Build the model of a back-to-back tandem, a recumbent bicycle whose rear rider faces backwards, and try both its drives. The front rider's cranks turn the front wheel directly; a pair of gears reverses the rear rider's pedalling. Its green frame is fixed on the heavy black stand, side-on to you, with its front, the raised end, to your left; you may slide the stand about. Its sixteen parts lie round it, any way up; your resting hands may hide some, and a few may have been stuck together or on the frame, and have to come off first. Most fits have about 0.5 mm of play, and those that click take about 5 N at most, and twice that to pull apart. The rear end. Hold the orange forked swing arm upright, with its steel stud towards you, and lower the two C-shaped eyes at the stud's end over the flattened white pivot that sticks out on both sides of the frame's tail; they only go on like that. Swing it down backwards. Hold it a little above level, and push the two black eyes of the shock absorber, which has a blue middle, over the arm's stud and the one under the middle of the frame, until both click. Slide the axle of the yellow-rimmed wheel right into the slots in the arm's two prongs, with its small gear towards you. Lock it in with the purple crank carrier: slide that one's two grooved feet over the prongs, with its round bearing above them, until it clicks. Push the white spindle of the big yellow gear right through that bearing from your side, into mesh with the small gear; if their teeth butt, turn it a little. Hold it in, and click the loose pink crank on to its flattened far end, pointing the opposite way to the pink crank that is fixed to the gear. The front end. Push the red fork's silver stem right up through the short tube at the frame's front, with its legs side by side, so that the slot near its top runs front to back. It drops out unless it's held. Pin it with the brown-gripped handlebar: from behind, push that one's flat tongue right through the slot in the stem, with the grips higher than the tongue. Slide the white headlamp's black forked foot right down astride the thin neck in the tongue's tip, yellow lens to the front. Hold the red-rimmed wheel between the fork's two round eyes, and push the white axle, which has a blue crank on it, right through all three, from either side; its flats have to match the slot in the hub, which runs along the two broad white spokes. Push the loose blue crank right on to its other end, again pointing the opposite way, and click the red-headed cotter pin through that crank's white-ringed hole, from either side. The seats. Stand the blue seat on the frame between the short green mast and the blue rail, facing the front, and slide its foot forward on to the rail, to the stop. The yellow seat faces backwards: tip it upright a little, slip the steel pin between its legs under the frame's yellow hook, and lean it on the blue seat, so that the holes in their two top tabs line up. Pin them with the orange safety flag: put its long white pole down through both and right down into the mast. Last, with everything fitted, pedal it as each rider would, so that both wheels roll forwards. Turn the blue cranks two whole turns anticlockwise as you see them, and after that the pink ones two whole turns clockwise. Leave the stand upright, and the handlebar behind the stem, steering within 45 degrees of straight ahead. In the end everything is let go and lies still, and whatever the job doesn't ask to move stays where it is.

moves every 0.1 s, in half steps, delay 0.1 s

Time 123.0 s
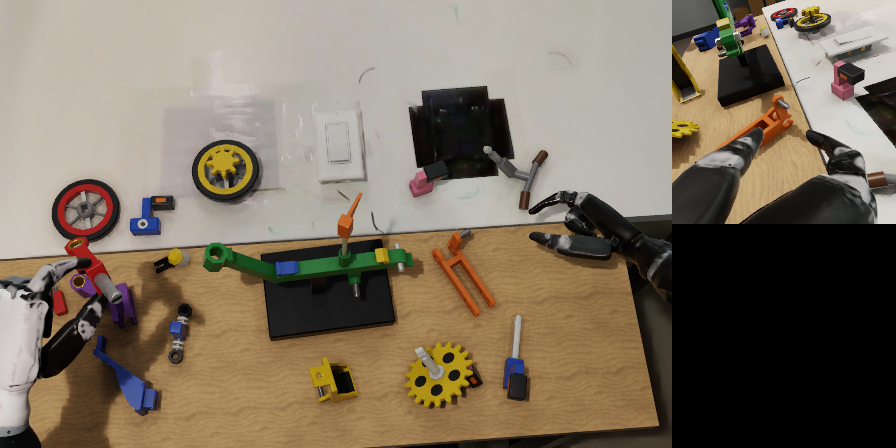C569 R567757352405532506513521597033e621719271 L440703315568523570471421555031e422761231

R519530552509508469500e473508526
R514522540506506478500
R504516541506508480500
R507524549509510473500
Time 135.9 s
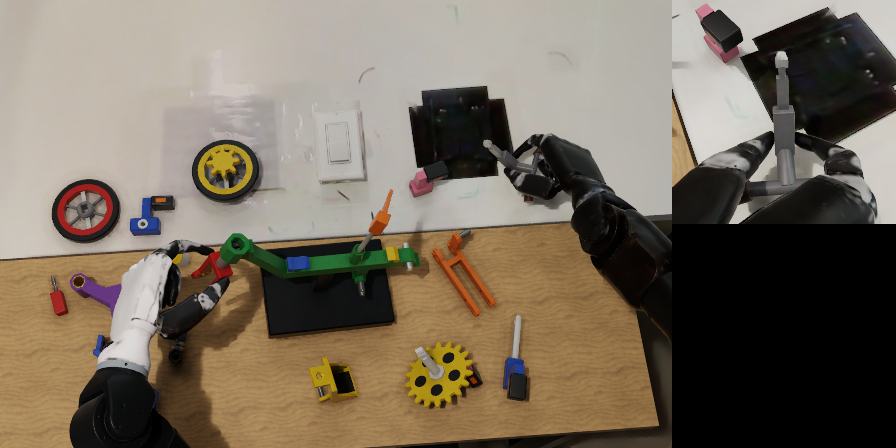C569 R562769377436572526538500593013e601713291 L466733327578543545453493588032e468761251

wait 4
L496506500
L494510499
L492512499
L492516499
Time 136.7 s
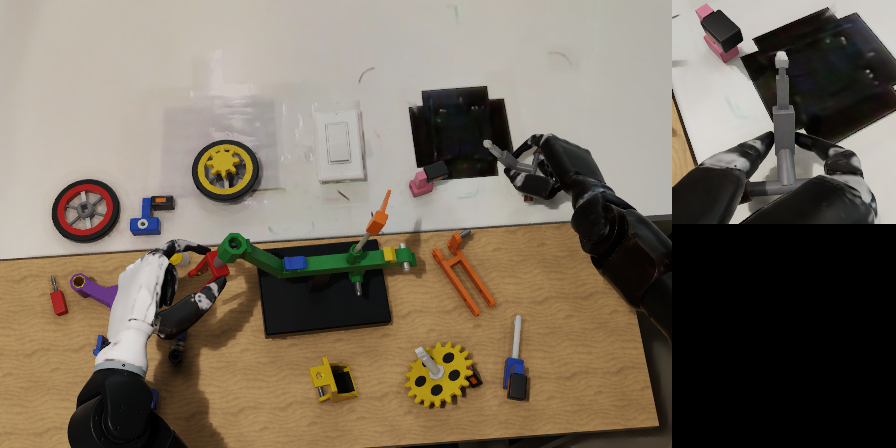C569 R562769377436572526538500593013e601713291 L465733328578542546453492588032e468761250

L492520497
L492522497
L494522497496498500490e507504491
L494522497e507504489
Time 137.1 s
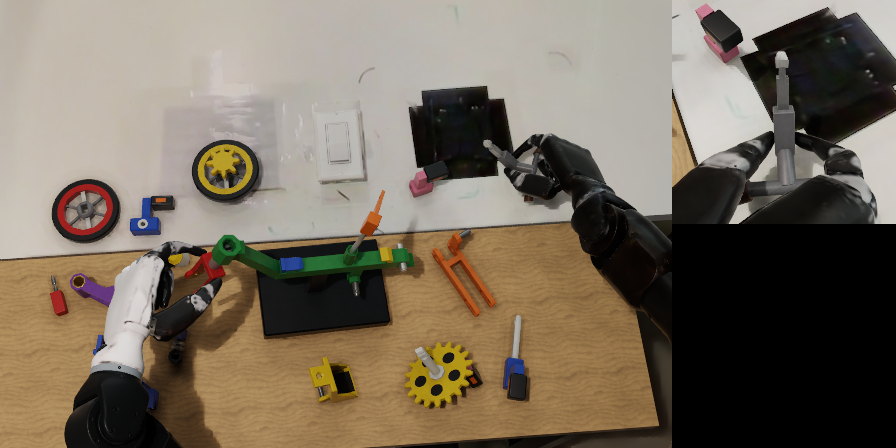C569 R562769377436572526538500593013e601713291 L464735327578542547452492587032e467762249

L496524498
L496524498
L498526496
L500526496
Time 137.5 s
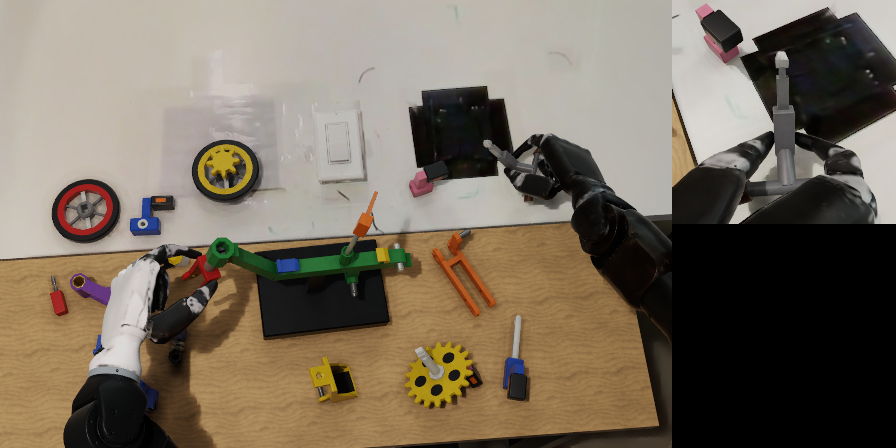C569 R562769377436572526538500593013e601713291 L462737327577541548450491586032e468762248

L500528496
L502528496
L504530496
L506530497496504500490
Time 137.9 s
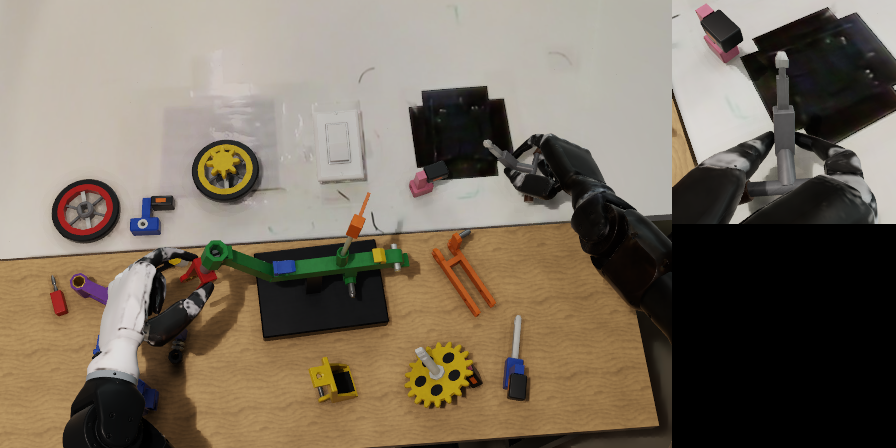C569 R562769377436572526538500593013e601713291 L461738327577541549449491586032e468763246

L507530495494504499490
L511532495494504499490
L513526495494506499490
L514522495494508499490e493506487
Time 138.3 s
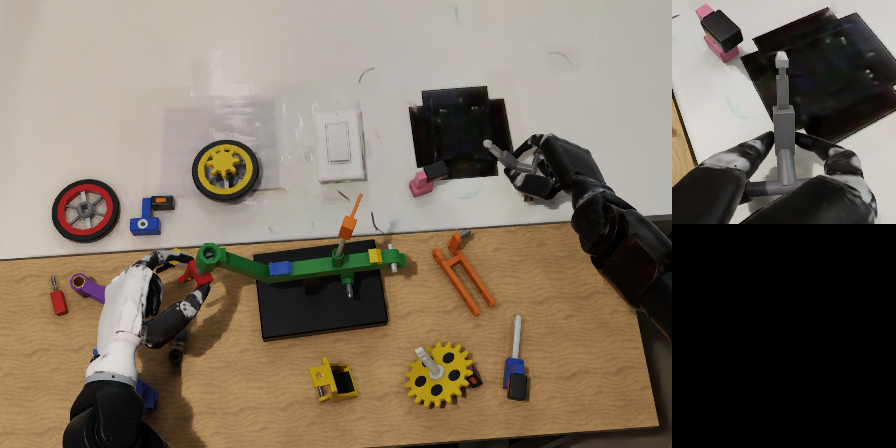C569 R562769377436572526538500593013e601713291 L459740327576541551448491585032e468764245

L516520496494508499490e493506489
L514518495494506501490
L516518496494506499490
L514518495494506499490
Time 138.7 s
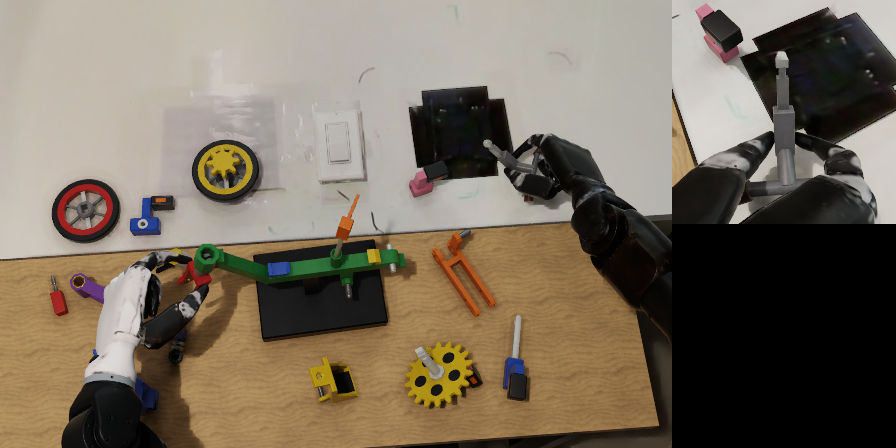C569 R562769377436572526538500593013e601713291 L459741327576541551448491585032e467764244

L514516495496506500490
L514516495496506500490
L513514495496506500490
L513514495494506499490
L511512495496504500490
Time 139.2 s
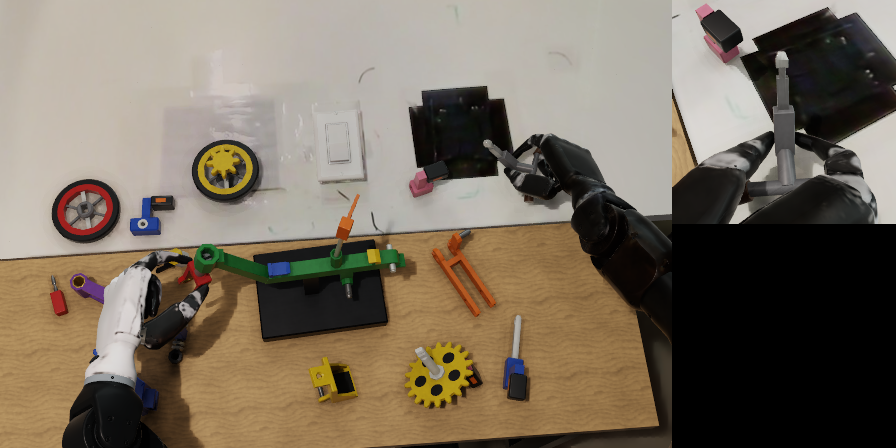C569 R562769377436572526538500593013e601713291 L459741327576541551448491585032e467764244

L508510497
L506510497
L504508498
L504506498
L504504498
L504504500
L504504500
L504504500
L504504500
L504502500
L502502500
L502504498
L504504498
L504502500
L504506500
L504508500
L504510500
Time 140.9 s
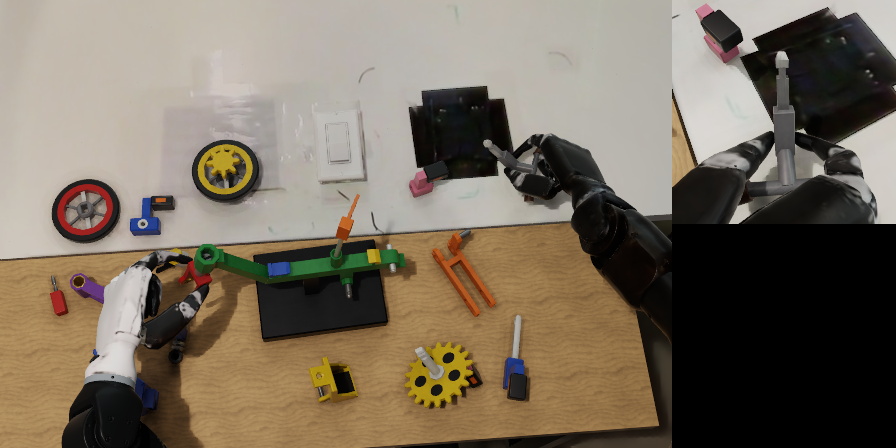C569 R562769377436572526538500593013e601713291 L459741327576541551448490585032e466764244

L504510498
L504510498
L504510498
L504510498
